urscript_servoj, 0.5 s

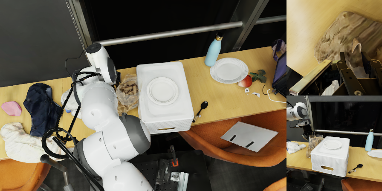R joints 35 44 -23 -86 9 123 135, 667 173 146, -4 -17 -99, 84 -53 6, 32. Camera 82 55 1188, 46 -2 -89, -5 -100 0
servoj([0.6181, 0.7678, -0.4037, -1.5081, 0.1496, 2.1386, 2.3609])
rq_move(162)

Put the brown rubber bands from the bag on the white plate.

servoj([0.6126, 0.8102, -0.4074, -1.4525, 0.1540, 2.1113, 2.3751])
rq_move(182)
